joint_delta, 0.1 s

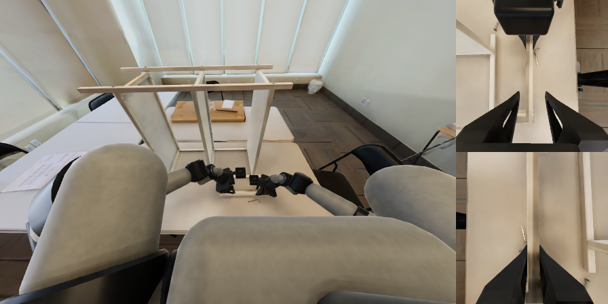R joints 7 53 -29 -129 -24 30 -61, 377 -89 62, 1 47 -88, 100 0 1, 16. L joints -14 56 -49 -132 -6 39 -48, 370 40 124, 0 -51 -86, -100 0 0, 46. Torso joints 699. Base. Camera 65 60 678, 70 1 -71, 0 -100 0

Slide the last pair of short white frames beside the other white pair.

R500500500500500500496484 L499500500500501500502501 B500500500
